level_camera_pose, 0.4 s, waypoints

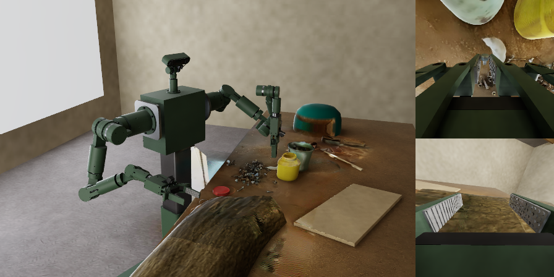R -59 710 1270, 80 7 -60, -58 -14 -80, 85. L 360 775 1880, 1 100 -3, -35 -2 -94, 17. Base. Camera 841, 0 34 94, 100 0 0
R485677567580507440442486420085 L590694720501600497465498406017 B500500500

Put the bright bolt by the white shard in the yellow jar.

L599671695506599490505490401000
